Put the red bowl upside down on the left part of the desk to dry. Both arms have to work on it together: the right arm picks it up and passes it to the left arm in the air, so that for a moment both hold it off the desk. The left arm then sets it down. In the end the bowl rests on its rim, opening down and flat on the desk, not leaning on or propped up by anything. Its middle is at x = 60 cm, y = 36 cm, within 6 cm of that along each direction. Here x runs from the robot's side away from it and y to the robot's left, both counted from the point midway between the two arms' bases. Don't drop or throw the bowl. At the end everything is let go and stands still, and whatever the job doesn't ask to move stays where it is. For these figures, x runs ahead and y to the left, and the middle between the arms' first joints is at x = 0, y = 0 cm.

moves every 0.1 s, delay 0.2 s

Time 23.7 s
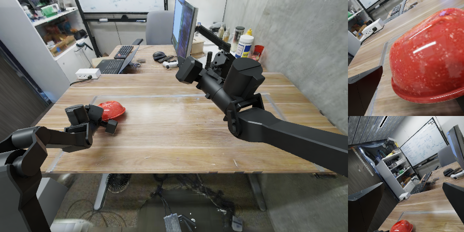C547 R510553356450486585567556549086 L408627369483543589590544496086

L499512495497495488500
L499510495499494487500
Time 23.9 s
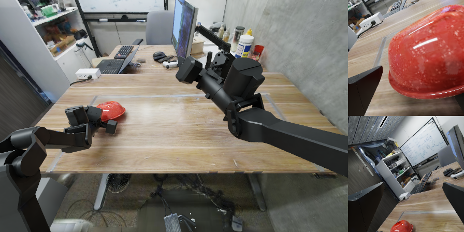C547 R510553356450486585567556549086 L408629368484546587593536498086

L500510495499493485500
L501510491497494487500
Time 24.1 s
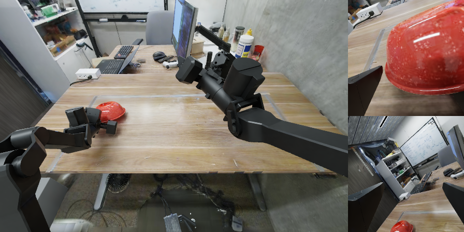C547 R510553356450486585567556549086 L408631367484549586596528502086

L502507487496495490500
L502503486497495491500
